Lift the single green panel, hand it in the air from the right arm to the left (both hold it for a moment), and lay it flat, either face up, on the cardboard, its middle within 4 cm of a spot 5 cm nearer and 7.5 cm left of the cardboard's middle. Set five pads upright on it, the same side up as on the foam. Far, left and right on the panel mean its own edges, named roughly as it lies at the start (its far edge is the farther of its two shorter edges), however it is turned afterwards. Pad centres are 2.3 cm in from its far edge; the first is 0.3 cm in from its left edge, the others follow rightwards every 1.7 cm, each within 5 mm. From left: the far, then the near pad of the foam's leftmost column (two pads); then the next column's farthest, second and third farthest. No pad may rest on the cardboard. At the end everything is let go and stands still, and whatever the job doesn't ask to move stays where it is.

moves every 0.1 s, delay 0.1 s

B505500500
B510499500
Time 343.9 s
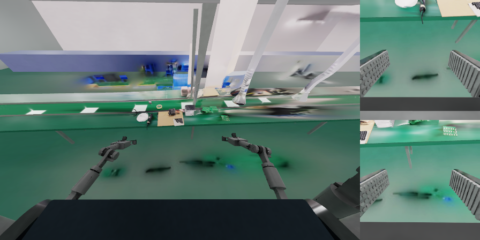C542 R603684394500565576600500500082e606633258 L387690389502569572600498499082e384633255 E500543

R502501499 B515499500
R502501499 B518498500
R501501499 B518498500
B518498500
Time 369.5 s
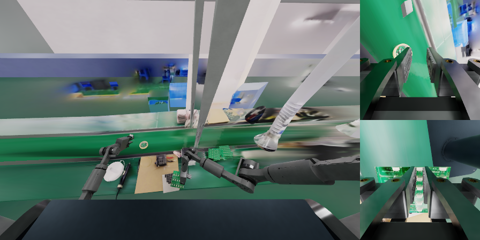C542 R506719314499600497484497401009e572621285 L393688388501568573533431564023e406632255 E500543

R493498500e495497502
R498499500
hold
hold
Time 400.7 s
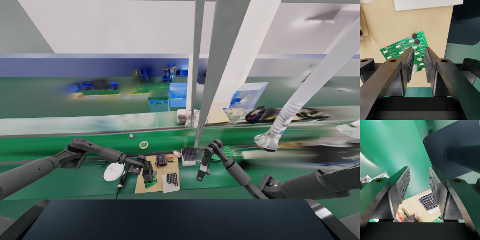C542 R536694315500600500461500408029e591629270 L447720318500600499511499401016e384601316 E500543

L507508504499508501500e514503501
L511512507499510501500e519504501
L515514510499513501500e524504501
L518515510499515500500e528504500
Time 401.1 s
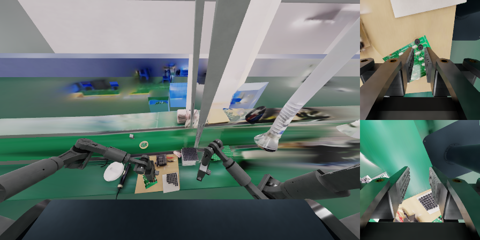C542 R536694315500600500461500408029e591629270 L450724320498600498498498400016e389603316 E500543

L520514512499516500500e530504500
L521513514499516500500e532504498
L524511516500516499500e532503497
L524509516501516499500e532502497
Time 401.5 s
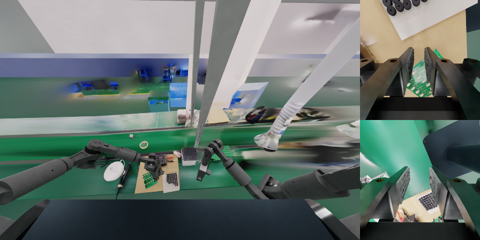C542 R536694315500600500461500408029e591629270 L458730325498600497473496404016e402604315 E500543

L523507515501515499500e530501496
L522505514501513499500e527501496
L520503512501510498500e522500496
L515501509501507499500e516500497
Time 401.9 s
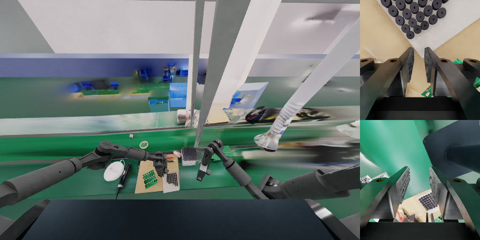C542 R536694315500600500461500408029e591629270 L467733332500600498454498411016e413605314 E500543

L508501506501504500500e510500498
L504500502e504499500
hold
hold
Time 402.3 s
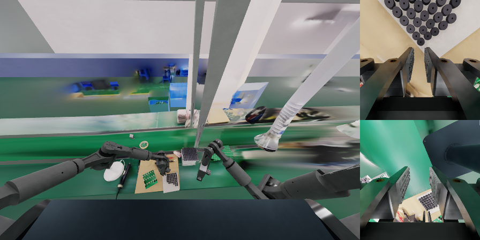C542 R536694315500600500461500408029e591629270 L470734334500600499449500414016e417605313 E500543

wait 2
L502501497e501501499
L506503493e505503496
L507504491e506503495
L504502495e504502497
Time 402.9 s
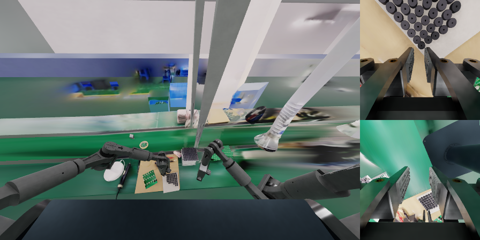C542 R536694315500600500461500408029e591629270 L472734333500600500449500414016e418605313 E500543

hold
hold
hold
hold
L500500500500500500492
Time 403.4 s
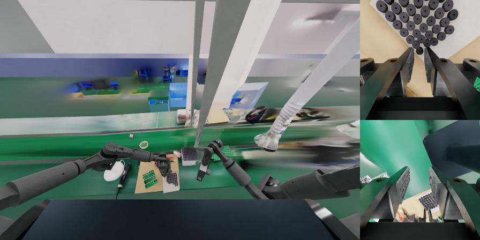C542 R536694315500600500461500408029e591629270 L473734332500600500449500414016e419606312 E500543

L500500500500500500492
L500500500500500500494
hold
hold
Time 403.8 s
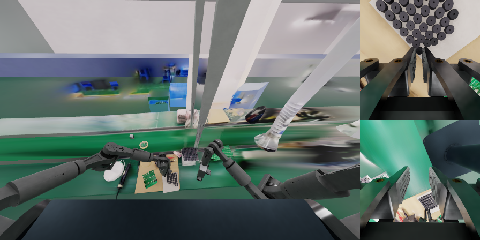C542 R536694315500600500461500408029e591629270 L473734332500600500449500414009e419606312 E500543

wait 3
L496498502
L493497504
L493498504
L495491503
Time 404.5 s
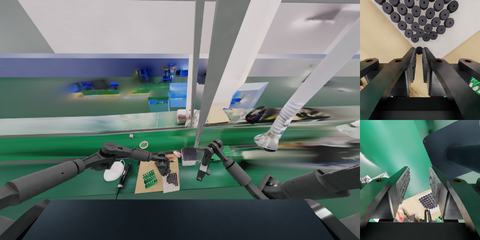C542 R536694315500600500461500408029e591629270 L471734333500600500448500414009e417605313 E500543

L496482503
L497480503
L499480502
L500489501
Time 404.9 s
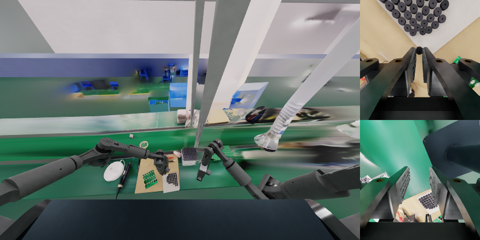C542 R536694315500600500461500408029e591629270 L469728332500600499449499414009e413602317 E500543

L500497502
L500499500
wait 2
L497501498500498500500e497501499
L489505492499494500500e488506496
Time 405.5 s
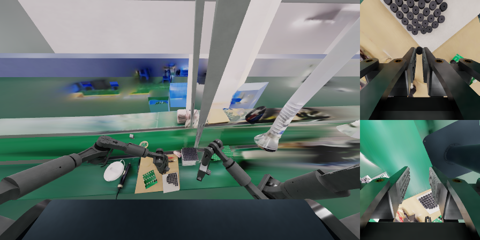C542 R536694315500600500461500408029e591629270 L469726333500600500449500414009e410601318 E500543

L478508484499489500500e477510492
L469511477499484501500e467514488
L464511474499481501500e461515483
L464508474499479500500e458514481
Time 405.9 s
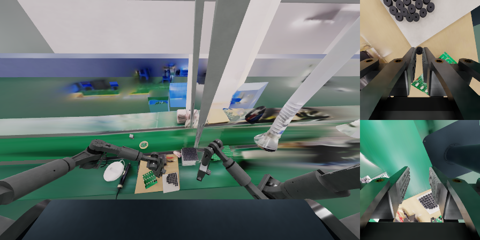C542 R536694315500600500461500408029e591629270 L460729327499600499466499406009e401605315 E500543

L465506475500480499500e458512480
L469504479501482500500e463509480
L475502484500486500500e472507483
L485500490500492499500e482503489
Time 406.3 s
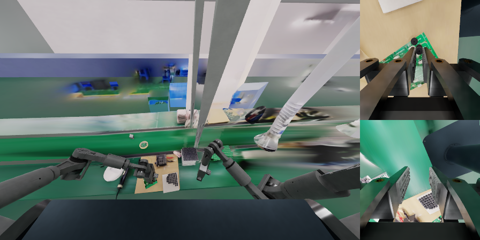C542 R536694315500600500461500408029e591629270 L446731318500600500494500400009e386610307 E500543

L493500496500496500500e492501496
hold
hold
hold
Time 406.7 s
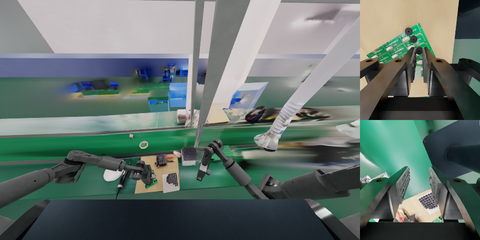C542 R536694315500600500461500408029e591629270 L443731316500600500499500400009e382611305 E500543

hold
L500503500e501501499
L499510500e504503497
L499511500e505503497
L499505499e503501499
hold
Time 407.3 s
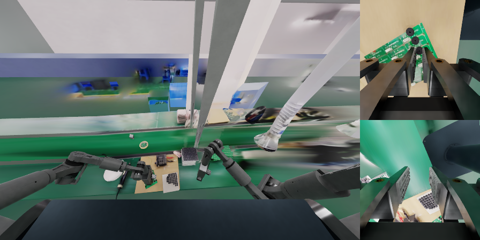C542 R536694315500600500461500408029e591629270 L443734317500600500500500400009e383611304 E500543

hold
hold
hold
L500500500500500500527
L500500500500500500527
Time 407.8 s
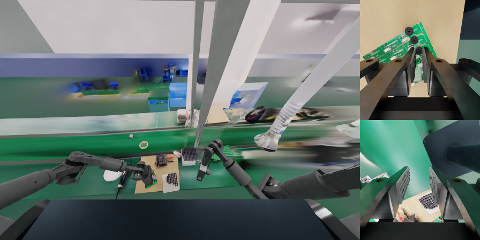C542 R536694315500600500461500408029e591629270 L443734317500600500500500400011e383611304 E500543

L500500500500500500521
L500500500500500500505
hold
hold
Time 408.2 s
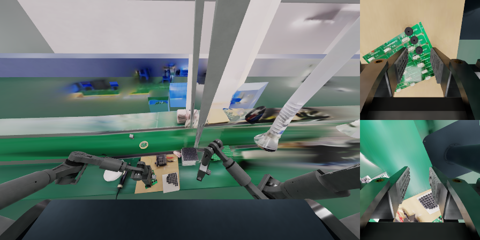C542 R536694315500600500461500408029e591629270 L443734317500600500500500400035e383611304 E500543

L500493500500500500484
L500486500500500500484
L500479500500500500489
L500475501500500500505
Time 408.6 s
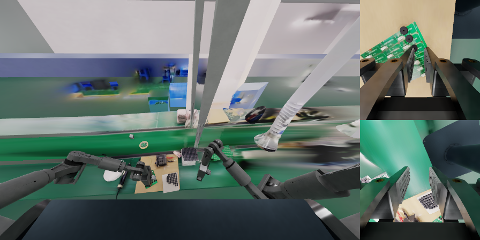C542 R536694315500600500461500408029e591629270 L443731315500600499500499400015e381610305 E500543

L500478502
L500483501
L500492501
hold
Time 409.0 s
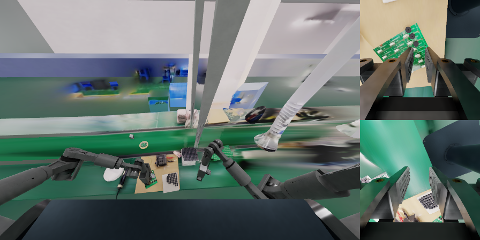C542 R536694315500600500461500408029e591629270 L443723315500600499499499400017e378608307 E500543

hold
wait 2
L503502501500502500500e504500501
L510508504499506500500e515502503
L519514507499511501500e528504505
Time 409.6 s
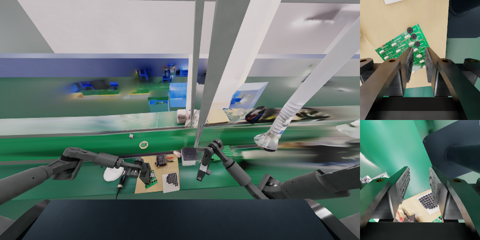C542 R536694315500600500461500408029e591629270 L444724316500600499498499400017e380608308 E500543

L528518511499514501500e540505505
L535518514499516500500e547505504
L539516518500517500500e550503503
L539512519501516499500e549501501
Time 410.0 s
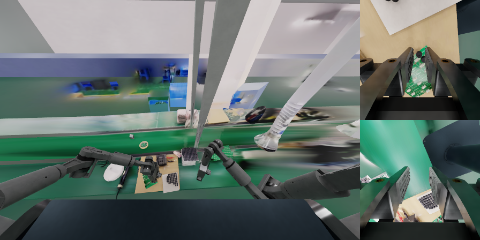C542 R536694315500600500461500408029e591629270 L456731321499600497476497403017e395609309 E500543

L537507518501514499500e543499500
L529504516502511499500e535498499
L519501510502507499500e520498499
L507501503e508499499
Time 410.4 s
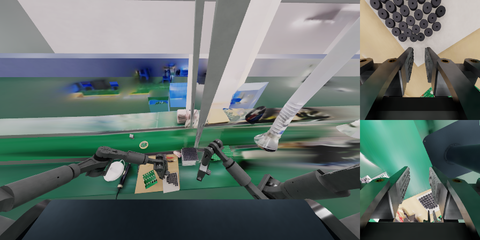C542 R536694315500600500461500408029e591629270 L470734328500600499458500409017e412609309 E500543

hold
hold
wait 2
L503500499e503500499
L510500498e510500497
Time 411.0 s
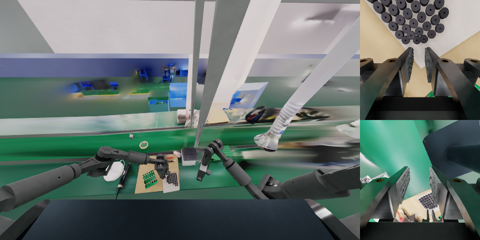C542 R536694315500600500461500408029e591629270 L470734328500600500457500410017e414609309 E500543

L512501497e513501496
L507500498e507500498
hold
hold
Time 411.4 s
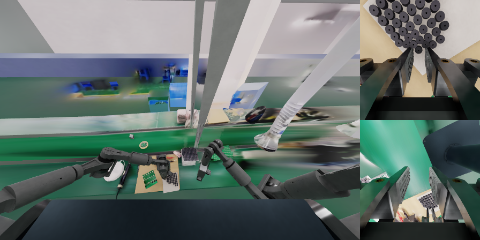C542 R536694315500600500461500408029e591629270 L474735327500600500456500410017e417609308 E500543

hold
hold
L500500500500500500491
L500500500500500500491
L500500500500500500492
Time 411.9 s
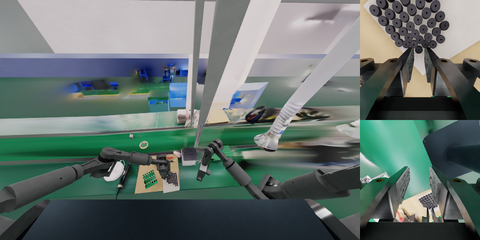C542 R536694315500600500461500408029e591629270 L474735327500600500456500410012e417609308 E500543

hold
hold
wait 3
L496499501
L493498503
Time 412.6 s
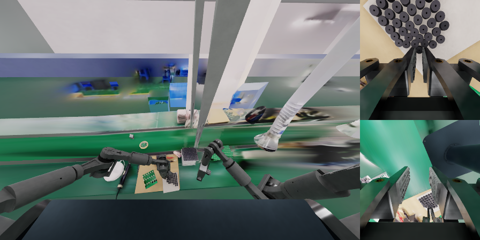C542 R536694315500600500461500408029e591629270 L474735327500600500456500410009e416609308 E500543

L493498504
L494491503
L495484502
L497482503
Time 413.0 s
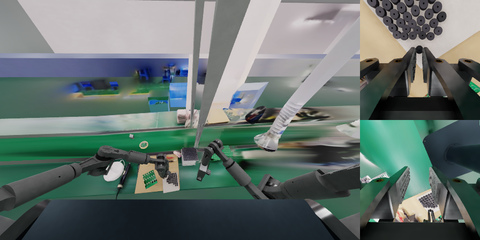C542 R536694315500600500461500408029e591629270 L471732328500600499456499410009e413608310 E500543

L499483502
L500490502
L500497501e500495505
Le502496504
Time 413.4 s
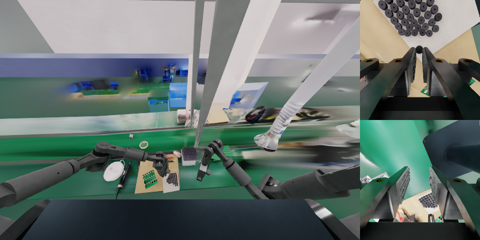C542 R536694315500600500461500408029e591629270 L470727329500600500456500410009e409606313 E500543

hold
hold
hold
L493502496500497500500e493502498
L475508487499490500500e474509492
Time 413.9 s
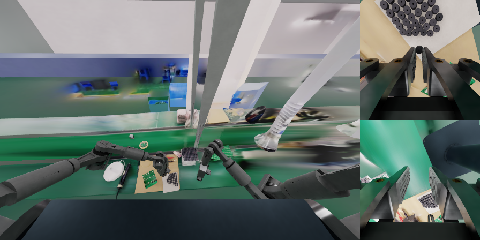C542 R536694315500600500461500408029e591629270 L470727329500600500457500410009e408606314 E500543

L453513476498482501500e453515484
L440514468498477501500e439516476
L439509468500476500500e435513471
L447504473501479500500e443508471
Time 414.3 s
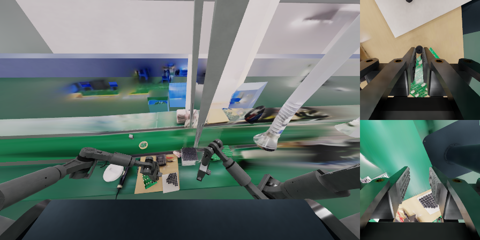C542 R536694315500600500461500408029e591629270 L451731320500600499483499401009e391610308 E500543

L465502482500486500500e463504480
L486501492500495500500e485501491
L497500498
hold
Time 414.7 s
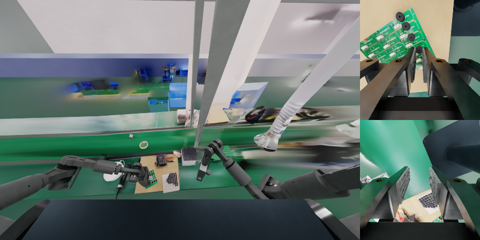C542 R536694315500600500461500408029e591629270 L439732313499600500499500400009e377612300 E500543

hold
hold
L500503501e501500500
L500509502e505502499
L499509502e506502499
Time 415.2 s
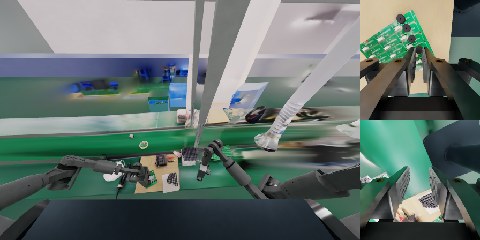C542 R536694315500600500461500408029e591629270 L439733314500600500500500400009e377613300 E500543

L500504500e503501500
L500501500
hold
hold
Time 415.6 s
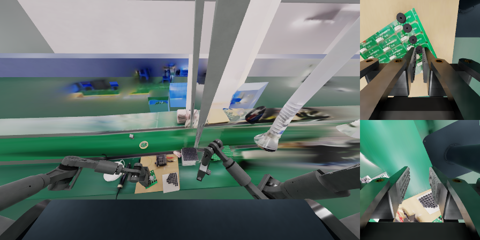C542 R536694315500600500461500408029e591629270 L439734314500600500500500400009e378613300 E500543

hold
L500500500500500500527
L500500500500500500527
L500500500500500500522
L500500500500500500505
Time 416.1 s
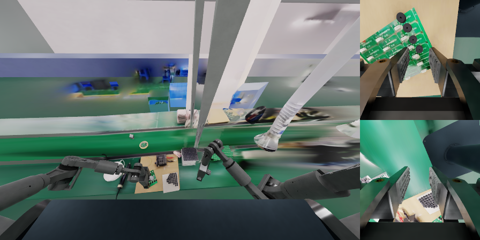C542 R536694315500600500461500408029e591629270 L439734314500600500500500400032e378613300 E500543

hold
hold
L500492500500500500484
L500485500500500500484
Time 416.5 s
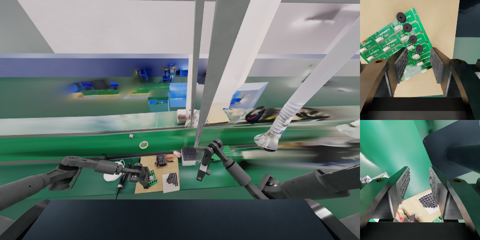C542 R536694315500600500461500408029e591629270 L439734314500600500499500400032e378613300 E500543

L501477500500500500488
L500473501
L501477502
L500482502
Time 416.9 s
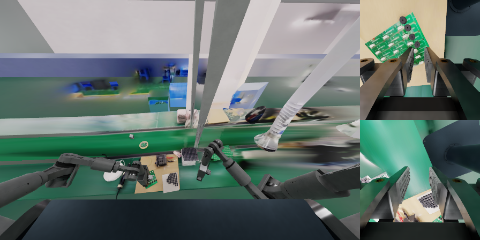C542 R536694315500600500461500408029e591629270 L439725313499600499499499400016e375610302 E500543

L500490501
L500497500
hold
hold
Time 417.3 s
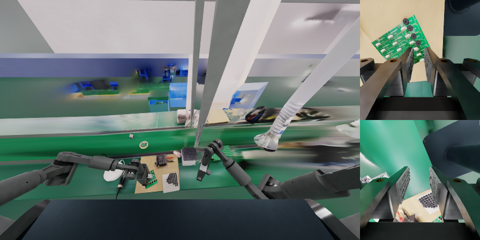C542 R536694315500600500461500408029e591629270 L439722314499600500499500400016e374609303 E500543

hold
L504503501499502500500e505500502
L513509504499505500500e516503504
L524515508499508500500e530506506
L535519510499511500500e543507508
L543519514499513500500e552506508
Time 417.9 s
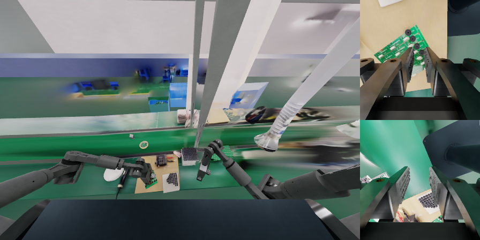C542 R536694315500600500461500408029e591629270 L446726316499600498490498400016e382610305 E500543

L546516516500514500500e556504506
L547512517501514499500e554501503
L542508516501512499500e548499501
L534504513502509499500e538498500
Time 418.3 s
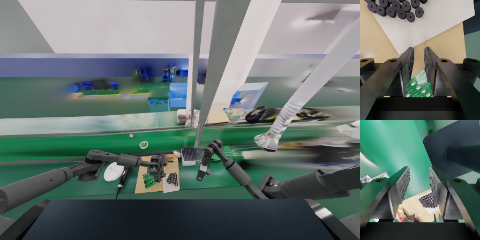C542 R536694315500600500461500408029e591629270 L464733323500600498470498404016e403612307 E500543

L522501508501505499500e523498499
L508500503e510499500
L502500501
hold
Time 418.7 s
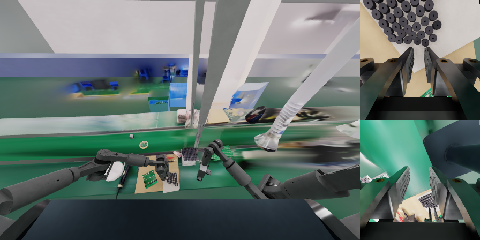C542 R536694315500600500461500408029e591629270 L472734325501600499464499407016e412611307 E500543

hold
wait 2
L504501499e504500499
L510502496e511501496
L512502495e512501495
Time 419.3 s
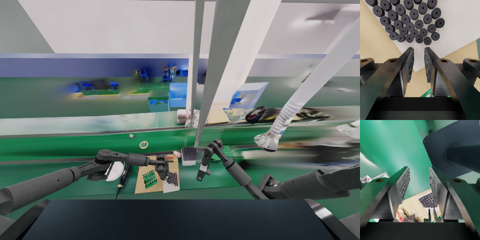C542 R536694315500600500461500408029e591629270 L472734326500600499465499406016e413611307 E500543

L507501497e507501497
hold
hold
hold
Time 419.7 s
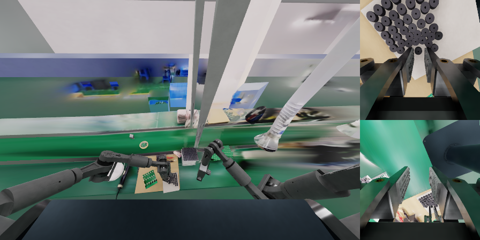C542 R536694315500600500461500408029e591629270 L475734324501600499464499407016e416612305 E500543

hold
L500500500500500500492
L500500500500500500492
L500500500500500500494
hold
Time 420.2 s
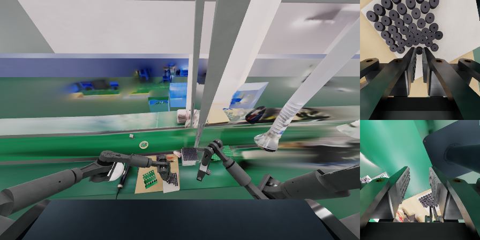C542 R536694315500600500461500408029e591629270 L475735324501600499464499407009e416612305 E500543

hold
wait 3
L496499502
L493498503
L493498503
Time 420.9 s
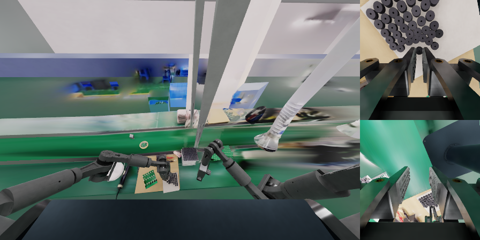C542 R536694315500600500461500408029e591629270 L474734325501600499464499407009e415612306 E500543

L495490502
L495482502
L496480502
L498481502
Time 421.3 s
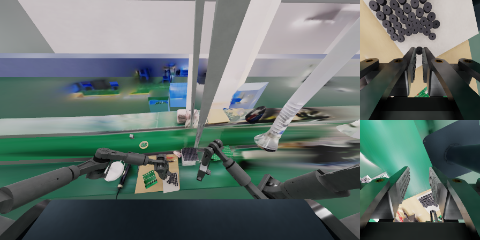C542 R536694315500600500461500408029e591629270 L471730325500600499464499407009e410610309 E500543

L500489501e495492510
L500497501e500494507
hold
hold
